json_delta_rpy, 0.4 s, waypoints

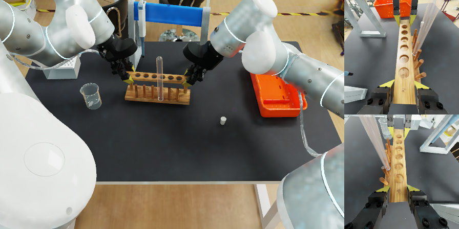R 820 -40 92, 6 53 -85, 99 -11 0, 35. L 842 160 89, -5 -42 -91, -99 11 1, 35. Camera 62 16 836, 63 0 -78, -1 -100 0

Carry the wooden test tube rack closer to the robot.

{"right": {"position": {"x": -0.6, "y": 1.3, "z": 39.0}, "rotation": {"roll": 0.1, "pitch": 0.0, "yaw": 0.1}, "grip": 0.00}, "left": {"position": {"x": 0.4, "y": 0.5, "z": 37.7}, "rotation": {"roll": 0.0, "pitch": -0.1, "yaw": 0.1}, "grip": 0.00}}
